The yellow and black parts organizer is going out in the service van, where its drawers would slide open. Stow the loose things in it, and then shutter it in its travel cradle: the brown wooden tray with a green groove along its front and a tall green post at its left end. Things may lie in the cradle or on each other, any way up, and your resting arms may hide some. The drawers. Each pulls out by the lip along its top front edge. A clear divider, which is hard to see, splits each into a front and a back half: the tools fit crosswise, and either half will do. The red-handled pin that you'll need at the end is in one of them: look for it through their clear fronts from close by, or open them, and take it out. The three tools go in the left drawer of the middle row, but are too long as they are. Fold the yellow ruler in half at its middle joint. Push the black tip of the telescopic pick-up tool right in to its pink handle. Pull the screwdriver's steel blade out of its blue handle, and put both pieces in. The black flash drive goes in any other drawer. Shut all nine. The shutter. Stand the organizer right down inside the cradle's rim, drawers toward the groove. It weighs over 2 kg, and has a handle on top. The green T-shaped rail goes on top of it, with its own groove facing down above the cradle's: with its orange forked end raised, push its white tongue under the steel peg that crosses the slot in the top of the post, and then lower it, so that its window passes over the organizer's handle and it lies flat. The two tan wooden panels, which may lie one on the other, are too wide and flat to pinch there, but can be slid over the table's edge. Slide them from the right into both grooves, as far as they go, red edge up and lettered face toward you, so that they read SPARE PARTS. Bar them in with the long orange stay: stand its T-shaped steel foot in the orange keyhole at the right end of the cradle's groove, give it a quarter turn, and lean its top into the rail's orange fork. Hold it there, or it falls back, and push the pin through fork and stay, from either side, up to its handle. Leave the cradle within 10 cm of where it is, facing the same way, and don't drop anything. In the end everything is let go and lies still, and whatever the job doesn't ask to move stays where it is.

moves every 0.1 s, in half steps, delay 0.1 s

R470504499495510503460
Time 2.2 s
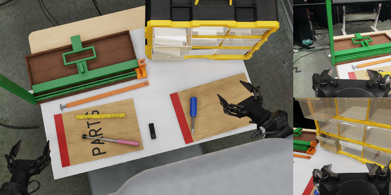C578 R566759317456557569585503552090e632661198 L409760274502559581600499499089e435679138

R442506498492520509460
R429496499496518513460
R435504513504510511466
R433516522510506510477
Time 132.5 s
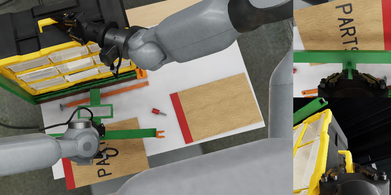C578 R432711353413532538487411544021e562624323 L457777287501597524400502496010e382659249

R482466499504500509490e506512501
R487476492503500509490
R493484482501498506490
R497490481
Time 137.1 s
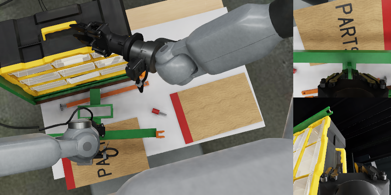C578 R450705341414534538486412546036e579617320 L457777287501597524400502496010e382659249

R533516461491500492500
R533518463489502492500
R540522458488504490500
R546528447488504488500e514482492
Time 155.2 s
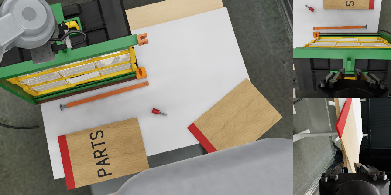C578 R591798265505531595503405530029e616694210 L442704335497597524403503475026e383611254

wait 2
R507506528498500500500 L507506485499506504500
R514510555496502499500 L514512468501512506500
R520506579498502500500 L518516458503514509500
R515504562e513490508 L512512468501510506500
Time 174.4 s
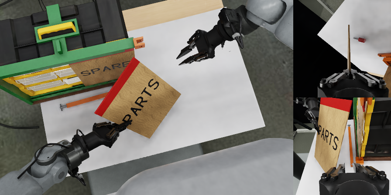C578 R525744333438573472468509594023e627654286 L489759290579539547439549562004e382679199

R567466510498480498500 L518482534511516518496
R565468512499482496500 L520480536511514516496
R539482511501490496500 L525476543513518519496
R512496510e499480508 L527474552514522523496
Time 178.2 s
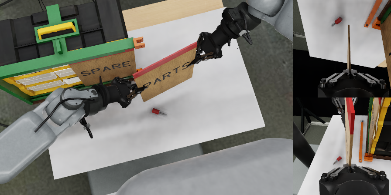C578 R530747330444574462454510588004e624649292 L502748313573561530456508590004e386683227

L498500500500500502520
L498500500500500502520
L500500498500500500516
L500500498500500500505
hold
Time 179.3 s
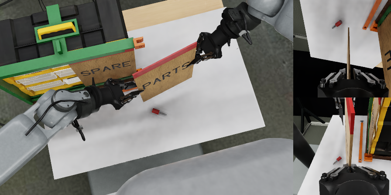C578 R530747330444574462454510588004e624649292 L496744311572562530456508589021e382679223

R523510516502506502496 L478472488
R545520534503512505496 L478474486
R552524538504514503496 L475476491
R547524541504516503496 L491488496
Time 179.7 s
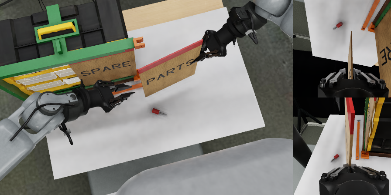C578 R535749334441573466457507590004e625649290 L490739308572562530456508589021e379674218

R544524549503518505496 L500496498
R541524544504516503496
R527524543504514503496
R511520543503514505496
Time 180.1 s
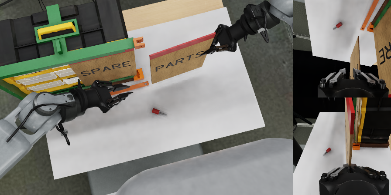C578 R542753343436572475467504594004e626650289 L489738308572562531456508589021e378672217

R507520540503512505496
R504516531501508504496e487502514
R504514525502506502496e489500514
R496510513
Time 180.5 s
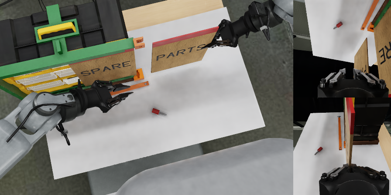C578 R544756349432570481474501596004e624652291 L489738308573562530456508589021e378672217

R485504505
R484502499
R482502497
R484504497
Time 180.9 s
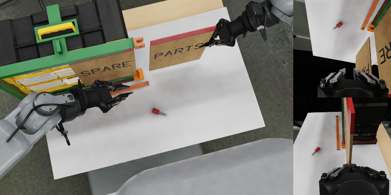C578 R542757350432571482475501597004e623652292 L489738308573562530456508589021e378672217

R485504495
R489504496
R494504497
R496504499
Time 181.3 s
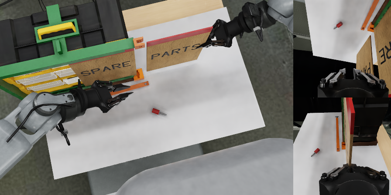C578 R540757350432571482475500597004e623652292 L489738308573562530456508589021e378672217

R498504498
hold
hold
hold
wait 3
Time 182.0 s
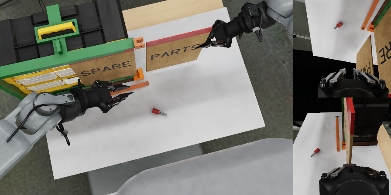C578 R539758350432571482475500597004e623652292 L489738308573562530456508589021e378673218

hold
R488502498498502500496 L509524497501512506509
R477506494 L518550493504524513509
R471504491 L519562497503526517507
R473504491 L517564497503524517500
R475502493 L518562499503524517500
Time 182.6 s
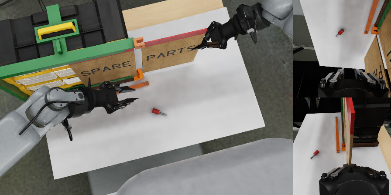C578 R536759349432571482476501597004e622653293 L493747306571567520471502596028e381676226

R473500491 L517564497503526517500
R473496491 L516562499503526515500e521492575
R477494494 L515564497503526517500e520484579
R478496496 L513566498503526519500
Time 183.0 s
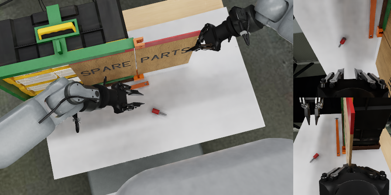C578 R531759347432571482476502597004e621653293 L498759304566575508490498600029e386677238

R478496498 L517564497503526517500
R476496496 L516564499503526517500e537488576
R478496498 L514564499503526517500e542480583
R480496498 L510562500505524517500
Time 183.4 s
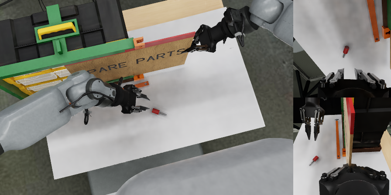C578 R527759346432571482476502597004e621654294 L502772302558582497511495599029e393676253

R482496501 L508558499503522517500
R487496502 L508540499502516511500e537482553
R488498500 L505530505503512509500e531472552
R488498500 L497532504502510511500
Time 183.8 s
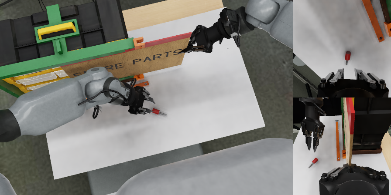C578 R525759346432571481475502597004e620654294 L506781301551586492525495597029e401675264

R488498500 L504528503503510507500
R490498500 L502522500501508506500e528478536
R492498501 L500518500501506506500e527470540
R494498499 L497516506503506505500
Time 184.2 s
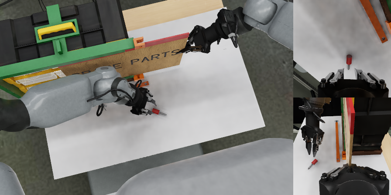C578 R523759346432571482476502597004e620654295 L507787301545589489533496594029e407671271

R496498499 L497512506
R492498499 L497504504e516474525
R488498498 Le517466530
R484498497 L493502505
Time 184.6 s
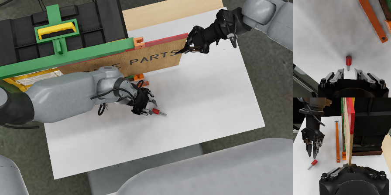C578 R522759345432571482476501597004e620654295 L507788301544589488534496594029e410668276

R488498500 L497502504
R492498501 Le508488512
R496498501 Le508488512
L495500505
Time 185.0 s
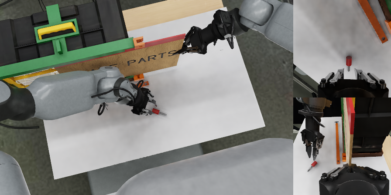C578 R520759345432571482475502597004e619655295 L507788301544589488535496594029e412665278

L497500504
L499500504
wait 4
R486498498 L502530502
R470498495498498500496 L504560501500502502500
R447498488 L505556493
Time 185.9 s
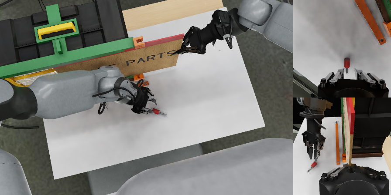C578 R520759345432571482476502597004e619655295 L507790302544589489534495594029e413665279

R432498484 L507534495e528508511
R452498487 L504514501e520494514
R450498487 L500510500
R439500487 L502508502
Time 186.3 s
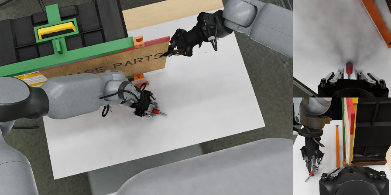C578 R509759342432571480474502597004e615656298 L508798301543590488535496593029e419668280

R450498487 L504506499
R450496487 L503504494500500500471
R442500485 L501502496500500500471
R450496487 L501502496500500500481
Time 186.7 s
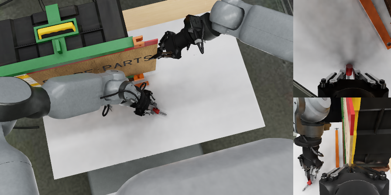C578 R499759340432571481475502597004e611658301 L508799302542590489535495594018e420669281

R465496490e483496515 L501502496500500500484
R475500493e485494514 L501502496498500500484e507494507
R481500494500500500514 L501502496498500500483e507494507
R490498498500500500509
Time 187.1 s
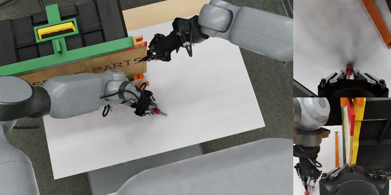C578 R492759338432571481475502597005e608658304 L509798301543590488535496594017e420668281

R500500500498500500507
R504502501
R506504503
R506504503
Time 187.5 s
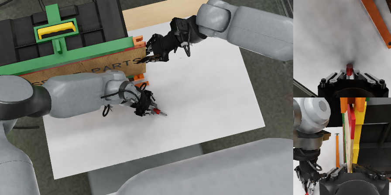C578 R491758338432570480474503597013e607658304 L509798301543590488535496594017e420668281

R525514507
R545524512
R555532512 L498470498
R551530509 L498440498
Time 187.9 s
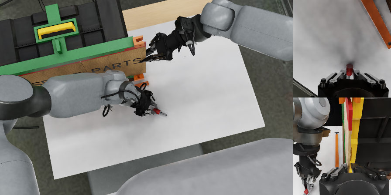C578 R495760340431570480474502597013e608658303 L508798301543590488535496594017e420667281

R543526508 L502428500
R535546506500502498487 L498438487494490491490
R528568503500502498487 L489446474484478485490
R511570494498500498493 L479452470481474482490
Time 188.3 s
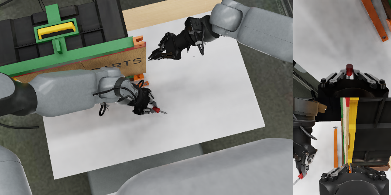C578 R501766342431570481475501597004e609660302 L507786300546588488529498596017e412660280

R497558491 L485448473481474480490
R487536492 L483448472481474482490
R485524491 L485448473481474482490
R481512491 L484448475483474481490
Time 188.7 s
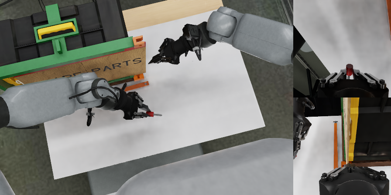C578 R500774341431570481475502597000e605664303 L503776295559580487510509599017e399659271

R481508491 L482450476483474481490
R472506487e484498511 L482450476481474482490
R464506483e479498515 L484448479481474482490
R458502482 L483448483481474480490
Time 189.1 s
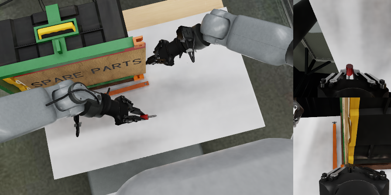C578 R495776341432570482476502597000e602665305 L498767291571570490492522597017e388657260

R455500478 L480450484481474480490
R460500474 L478450488483474483490
R468500474 L480448488483474483490
R476500475 L480448486483474481490e468496431
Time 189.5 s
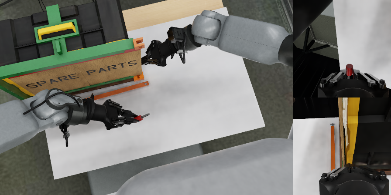C578 R489776340432571483476501597000e599665307 L493757289580559496477537590017e380655247

R478500476 L480450488483474481490e470496430
R484502477 L477450490481474482490
R488502477 L479448490481474482490
R518500481 L477448490483474483490
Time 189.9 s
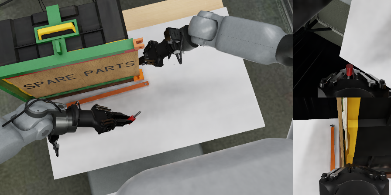C578 R487776340432571483476501597000e599665307 L488747287587549506465552578017e374653234

R541498485 L478448488483474483490
R540506458500498498527 L481452491485478483490
R526516436505500497527 L484458489487480483490
R514516421500496498522 L487466494488484488490
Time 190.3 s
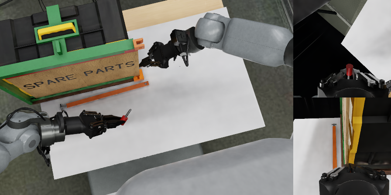C578 R491775339431571483476500597004e602664305 L484739286590541515460564565017e371650223

R490530407503492496508 L487466494488484488490
R466538417511492496500 L485460493488482488490
R457524443513494498500e480510509 L485466491490484488490e495488448
R446524448504494501500e465514516 L487464494490484488490
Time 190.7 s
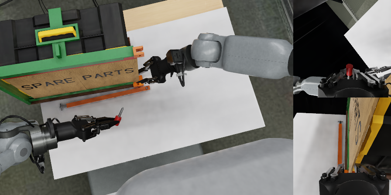C578 R489779328433573490475491596027e605665303 L479732285591534525458574552017e369647213

R435528444498492500500 L485462493488480488490
R433528445496492499500 L487464494488482488490
R500500500500500500500 L500500500500500500490
R500500500 L500500500500500500490
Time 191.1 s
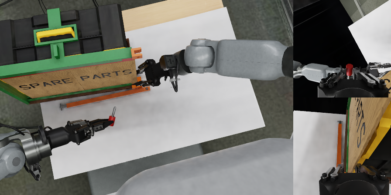C578 R485780327433574492475488596027e602665305 L476726284589530533457580541017e369644205

L497492504
R502504500 L498492500
L502496498
L502496500
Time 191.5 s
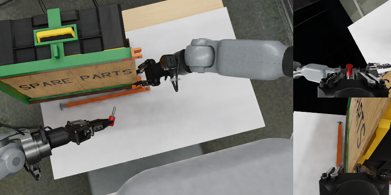C578 R485780327433574492475488596027e603665305 L476726284589530533457581540017e369644205

L502496500
R509500506 L502496500
R516498511 L502496500
R516498523 L502496500
R510498532
R503496539502500498500
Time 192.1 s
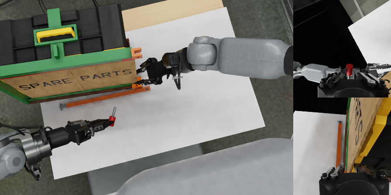C578 R487780328433573490474489596027e603665305 L476726284589530533458581540017e369644205

R499496549502498498500
R500494559504496499500
R498492567506496499500
R498490565506496501500
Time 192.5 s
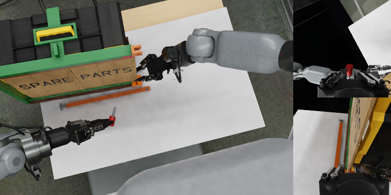C578 R487780330434574486470491595025e600665306 L476726284589530533458581541017e369644205

R498490558506496501500
R497490552506498501500
R495490548506500501500
R498496520
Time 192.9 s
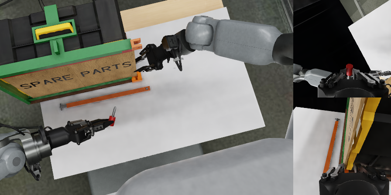C578 R487780339435574484465489593026e596664309 L476726284589530533458581541017e369644205

R499496518
R504496503
R508496487
R518496489
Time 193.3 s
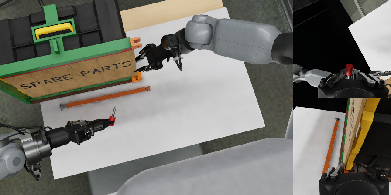C578 R487780339435574484465489593028e596664309 L476726284589530533458581541017e369644205

R531500496
R537502507
R537502509
R533502510
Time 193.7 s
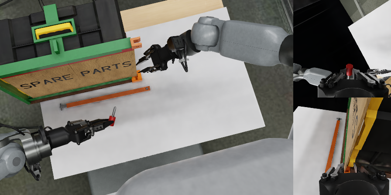C578 R491779338434574485465488593028e599663307 L476726284589530533458581541017e369644205

R529502509e508486501
R523502506e506486503
R521502508
R513502508500510500500
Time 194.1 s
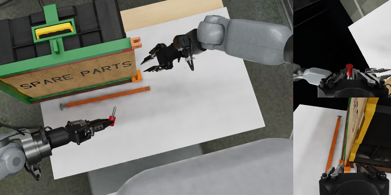C578 R496779339434574485465488593028e601661307 L476726284589530533458581541017e369644205

R509502506498520502500
R505502495496522501500
R505504493494522501500
R503502496493526503472
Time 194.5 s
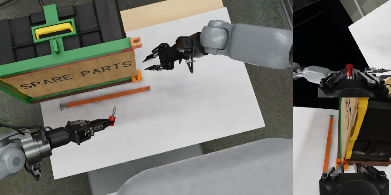C578 R497779341432573493478489597028e604661305 L476726284589530533458581541017e369644205

R503504496494532501472
R503504494494536501483
R501502492493534503500
R504504491493534503500
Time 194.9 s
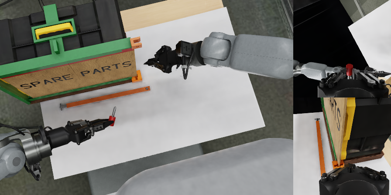C578 R496779343431572507502492600000e608663301 L476726284589530533458581541017e369644205

R503504492493534503500
R502504490493534503500
R501504492493534503500
R502506490491534503500
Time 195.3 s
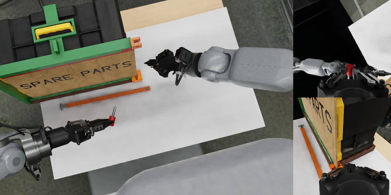C578 R497779343434571523528496596000e611665298 L476726284589530533458581541017e369644205

R501506492491534503500e499512494
R499504492493534503500e497514495
R496504489493534503500
R494502487495518503500
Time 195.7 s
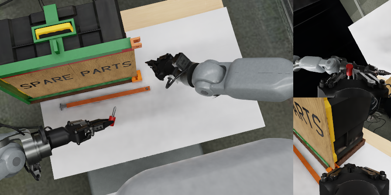C578 R498780344440571537553500585000e611668296 L476726284589530533458581541017e369644205

R492502486
R499502496
R501502496
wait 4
R485500491
R471500482
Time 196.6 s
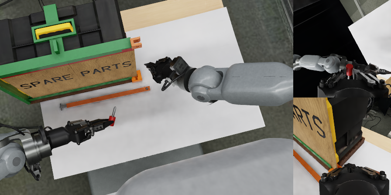C578 R497780343441571538556502583000e611670295 L476726284589530533458581541017e369644205

R459498478
R462498483
R465498490
R467500490
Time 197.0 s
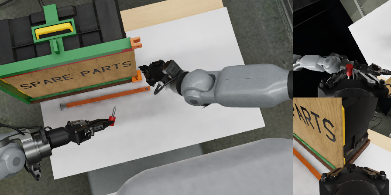C578 R491780340441571539556502583000e608673297 L476726284589530533458581541017e369644205

R469500492
R471502493
R473500493
R477500492
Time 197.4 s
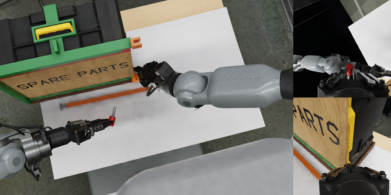C578 R486780339441571539557502582000e604675298 L476726284589530533458581541017e369644205

R481498492
R483496491
R499494494
R511494496
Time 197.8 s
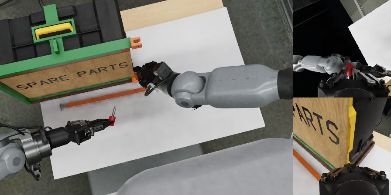C578 R486781339443572539557501582000e603675298 L476726284589530533458581541017e369644205

R517496497
R522500500
R522500502
R520500500
